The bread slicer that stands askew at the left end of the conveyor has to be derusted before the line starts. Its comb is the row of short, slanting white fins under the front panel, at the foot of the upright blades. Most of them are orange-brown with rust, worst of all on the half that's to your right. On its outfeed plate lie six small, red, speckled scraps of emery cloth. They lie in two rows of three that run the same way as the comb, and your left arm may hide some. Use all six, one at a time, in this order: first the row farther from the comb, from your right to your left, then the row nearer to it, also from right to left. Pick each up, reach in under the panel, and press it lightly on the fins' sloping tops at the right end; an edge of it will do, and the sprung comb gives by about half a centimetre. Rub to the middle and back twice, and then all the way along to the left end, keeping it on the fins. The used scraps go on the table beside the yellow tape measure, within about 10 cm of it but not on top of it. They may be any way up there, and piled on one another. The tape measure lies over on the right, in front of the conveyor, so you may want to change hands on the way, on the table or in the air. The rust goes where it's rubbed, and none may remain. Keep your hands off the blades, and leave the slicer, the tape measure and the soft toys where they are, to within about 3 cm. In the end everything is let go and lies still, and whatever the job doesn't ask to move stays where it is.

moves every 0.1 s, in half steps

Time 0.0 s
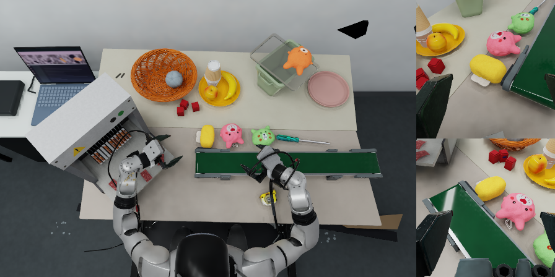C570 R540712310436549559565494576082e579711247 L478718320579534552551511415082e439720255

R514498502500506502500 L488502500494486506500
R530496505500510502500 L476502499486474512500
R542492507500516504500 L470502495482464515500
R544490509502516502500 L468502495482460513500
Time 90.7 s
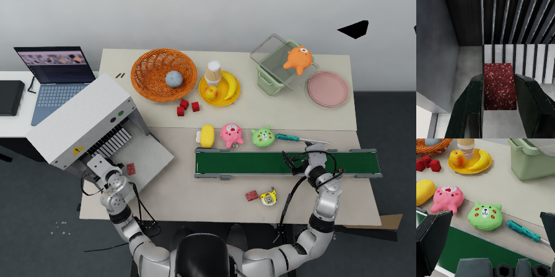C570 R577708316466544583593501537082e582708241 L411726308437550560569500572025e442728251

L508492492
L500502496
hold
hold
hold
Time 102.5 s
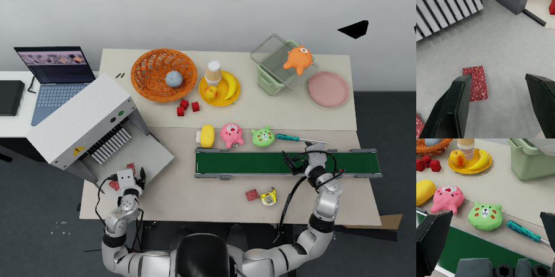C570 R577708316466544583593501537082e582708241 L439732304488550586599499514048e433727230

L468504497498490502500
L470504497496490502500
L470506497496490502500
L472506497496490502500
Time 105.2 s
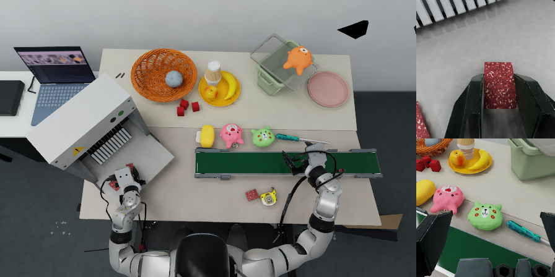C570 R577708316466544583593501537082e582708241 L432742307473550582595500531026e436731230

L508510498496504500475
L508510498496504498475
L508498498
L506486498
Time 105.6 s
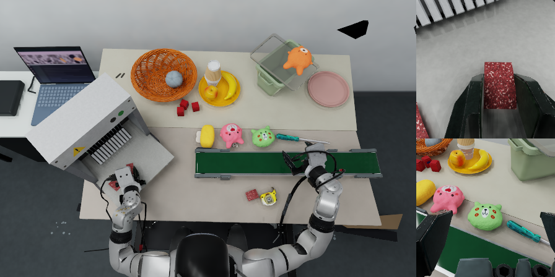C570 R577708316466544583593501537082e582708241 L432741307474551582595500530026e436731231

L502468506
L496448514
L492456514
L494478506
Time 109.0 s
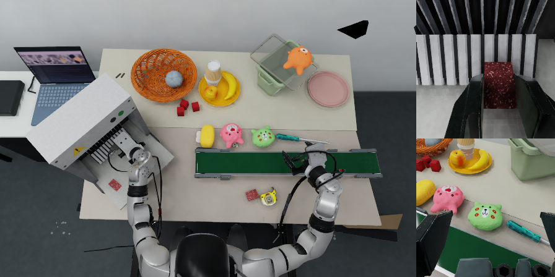C570 R577708316466544583593501537082e582708241 L423735330437551558568501573026e448723261

L456496445
L467496459
L477496471
L500498496
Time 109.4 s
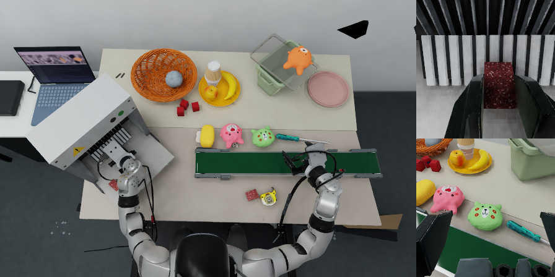C570 R577708316466544583593501537082e582708241 L417735323437551558568501573026e443725256

L514500512
L535502533
L548504548
L552506554
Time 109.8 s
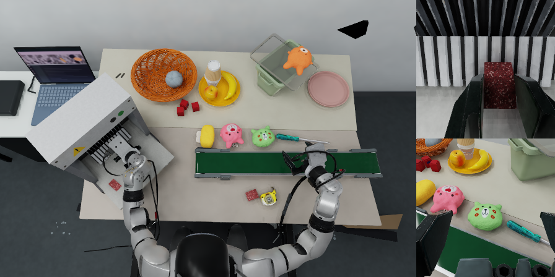C570 R577708316466544583593501537082e582708241 L422734328437551559568500573026e447723260

L552506556
L541506545
L531506533
L510504508
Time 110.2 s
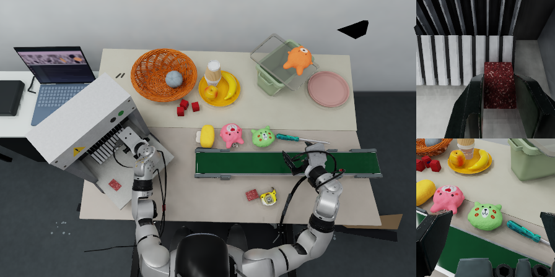C570 R577708316466544583593501537082e582708241 L428735335437551558567500574026e452720265

L498500492
L479498471
L463498455
L456496449
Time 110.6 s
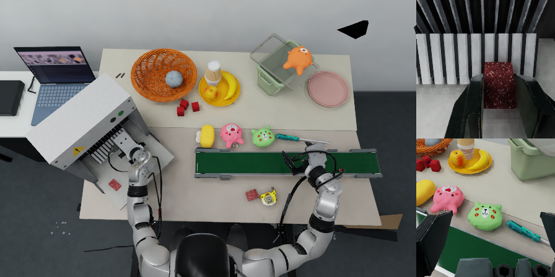C570 R577708316466544583593501537082e582708241 L423735330437551558568501573026e448723261

L456496447
L467496459e479518469
L477496471e489514478
L498498494
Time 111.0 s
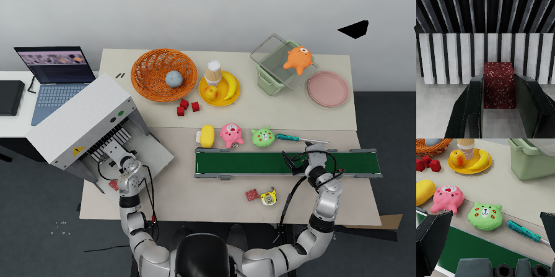C570 R577708316466544583593501537082e582708241 L417735323437551559568500573026e444725256

L510498510
L531500533
L546502549
L554504556
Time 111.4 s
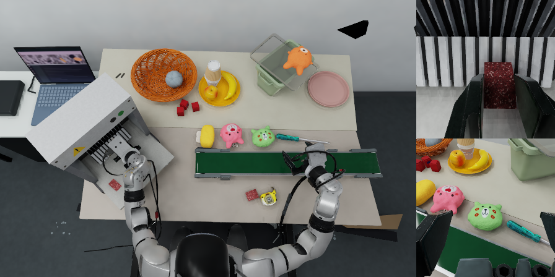C570 R577708316466544583593501537082e582708241 L422734328437551558568500574026e448724261

L554506556
L543506545
L531506533
L510504508
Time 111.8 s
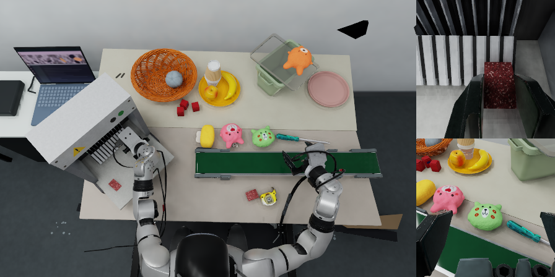C570 R577708316466544583593501537082e582708241 L428735335437551558567500574026e453721266

L496502492
L477498471
L462498453
L454498443
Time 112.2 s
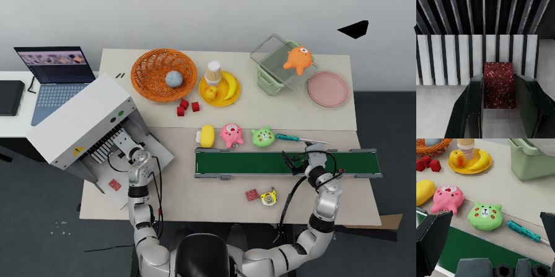C570 R577708316466544583593501537082e582708241 L423735329437551559568500573026e449724261

L452496442
L452496444
L452498444
L454498445
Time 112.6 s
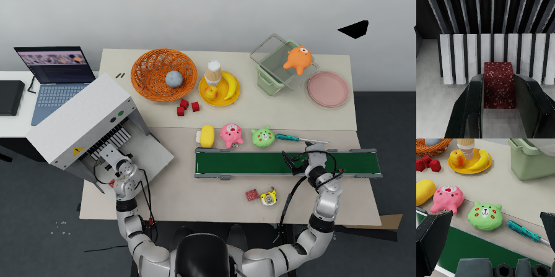C570 R577708316466544583593501537082e582708241 L413735318436551558568502574026e442726252

L456498447
L465498457
L473498467
L489494480
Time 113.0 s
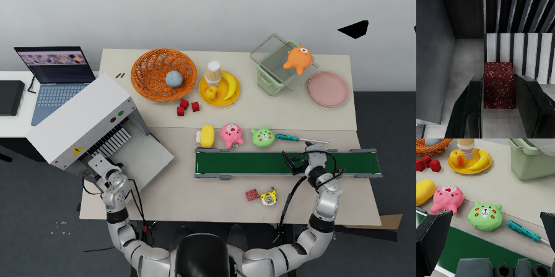C570 R577708316466544583593501537082e582708241 L406735311437551558568501573026e437727245

L504490490
L512478492
L516466489
L526458487
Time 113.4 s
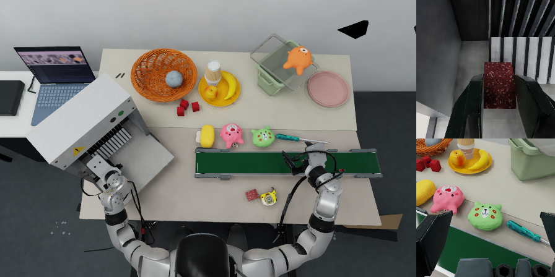C570 R577708316466544583593501537082e582708241 L408731309436551558568501574026e437726246

L532454485
L526472491
L516490497
L506502500
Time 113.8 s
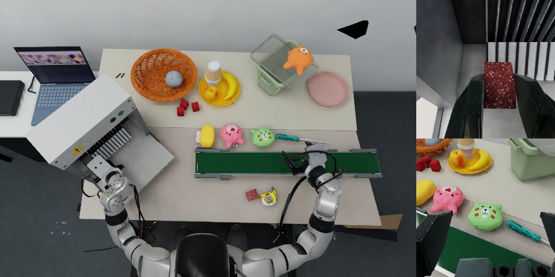C570 R577708316466544583593501537082e582708241 L411726307436551558568501574026e437726247

L506502502
L504502502
L504502502
L504502502
L504500502
hold
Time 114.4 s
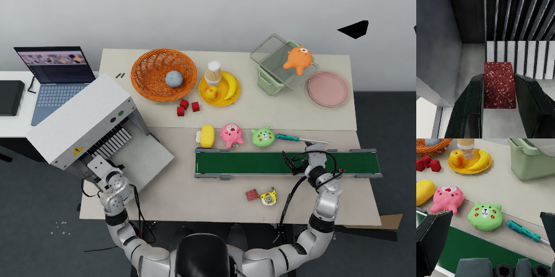C570 R577708316466544583593501537082e582708241 L411726307437551558568501573026e437726247

hold
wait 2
L528502509500516500490
L555502516500532500490
L573504518500544500490
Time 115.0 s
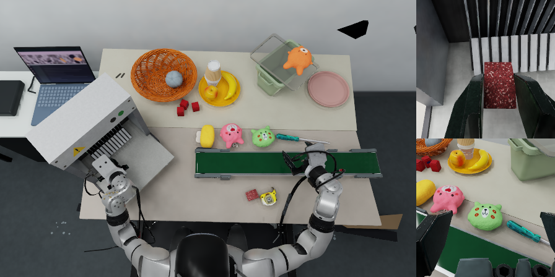C570 R577708316466544583593501537082e582708241 L417726309444551565576501565026e438726247

L579506517500546500490
L581508515500548500490
L582508513498548500490
L582510509498546500490
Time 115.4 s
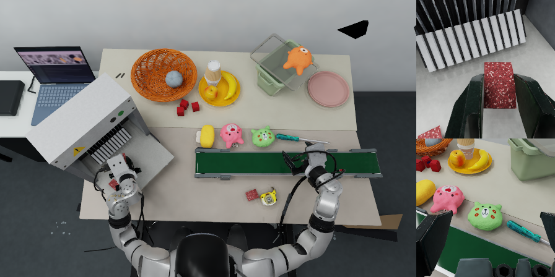C570 R577708316466544583593501537082e582708241 L431726312465550579591501540026e438727246

L582510507498546500490
L582512505498546500490
L584514503498548500490
L584514501498546500490e494496494
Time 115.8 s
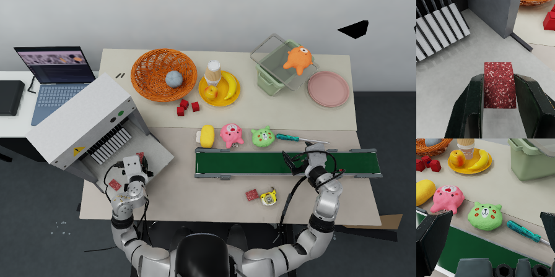C570 R577708316466544583593501537082e582708241 L446727313490550586599500512026e438728246

L582514501498544500490e492494494
L582514501498542500490
L582514499500540498490
L580512499500540500490
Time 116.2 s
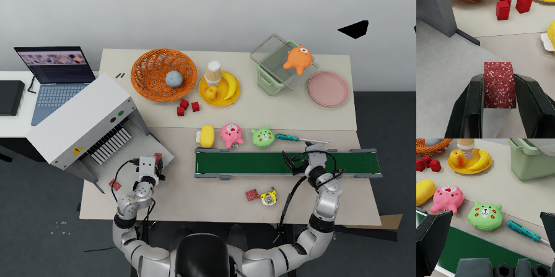C570 R577708316466544583593501537082e582708241 L462730313513551585599500485026e438727246

L580514497500540500490
L578516493500538502490e498492506
L578518489500538502490e498492504
L578516485500538500490
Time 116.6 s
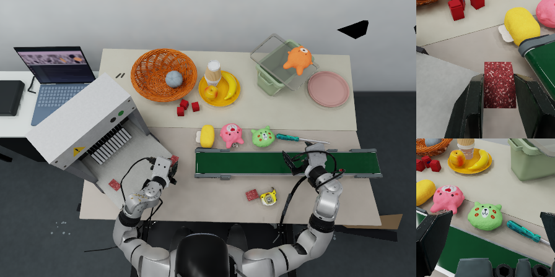C570 R577708316466544583593501537082e582708241 L476733311534552579592501460026e438727248

L579516483500538498490
L575518478500536498490
L575518476502536498490
L573518474502534500490
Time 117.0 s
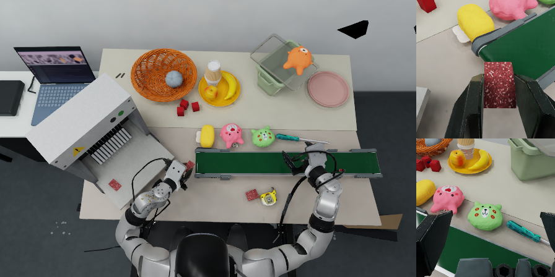C570 R577708316466544583593501537082e582708241 L490736307552552568580499440026e440727249

L573516476502532500490
L573518474502530500490
L573520472502530498490
L571520472502528498490
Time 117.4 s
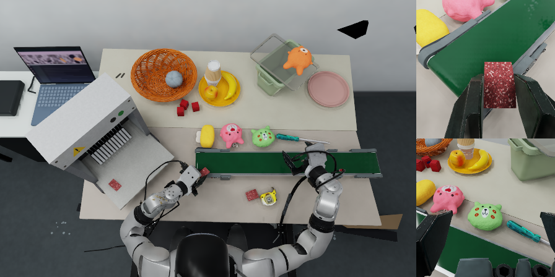C570 R577708316466544583593501537082e582708241 L504740301564552556566499425026e444729252

L571518472502526500490
L573520472502524500490
L571522474500522500490
L571522476500518500490
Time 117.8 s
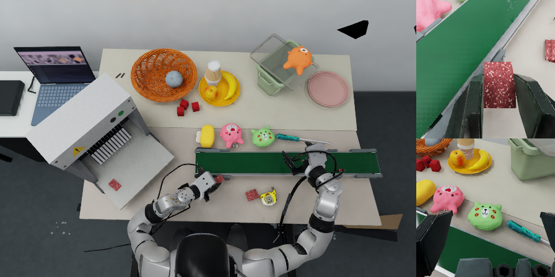C570 R577708316466544583593501537082e582708241 L517743295573551545553499415026e449731255

L571522478500516500490
L571522478500516500490
L571522480502514500490
L571522478502514500490
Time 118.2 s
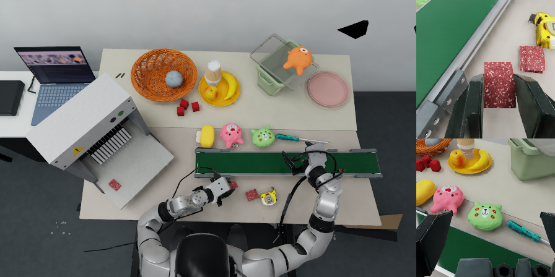C570 R577708316466544583593501537082e582708241 L530747290578551537543499410026e457733257

L571522476502512500490
L571520476502510500490
L573520476500510500490
L571520478502508500490
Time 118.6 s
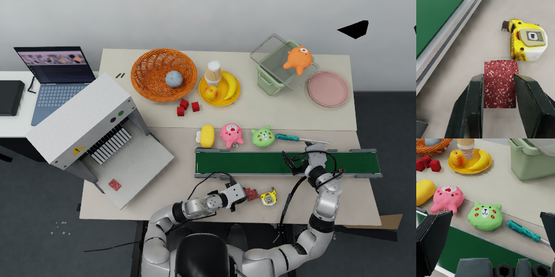C570 R577708316466544583593501537082e582708241 L544750284580551530536499407026e467734258

L571520478502506502490
L546512486
L520520497
L502530506
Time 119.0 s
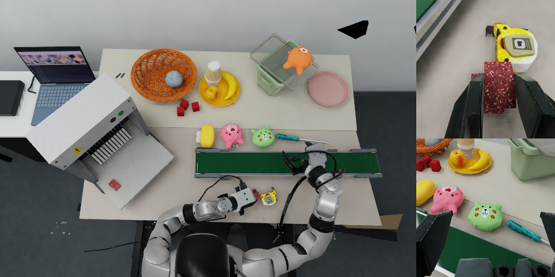C570 R577708316466544583593501537082e582708241 L550754282580552529534500406026e473734258

L504528502
L504524500
L504510500500500496524
L504504500500500496524
